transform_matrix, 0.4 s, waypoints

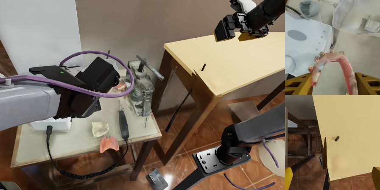R 280 -358 299, 47 -1 -88, -1 -100 0, 93. L 242 146 124, 65 9 -75, 13 -99 0, 44. Camera -105 123 549, 59 -32 -74, -31 -94 16
right matrix: 0.884 -0.013 0.467 0.280 -0.010 -1.000 -0.010 -0.358 0.467 0.004 -0.884 0.299; gripper: 0.093
left matrix: 0.747 0.135 0.651 0.242 0.099 -0.991 0.091 0.146 0.657 -0.004 -0.754 0.124; gripper: 0.044

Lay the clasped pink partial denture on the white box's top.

right matrix: 0.884 -0.013 0.467 0.280 -0.010 -1.000 -0.009 -0.358 0.467 0.003 -0.884 0.299
left matrix: 0.710 -0.286 0.644 0.269 -0.204 -0.958 -0.201 0.175 0.674 0.012 -0.738 0.149; gripper: 0.041
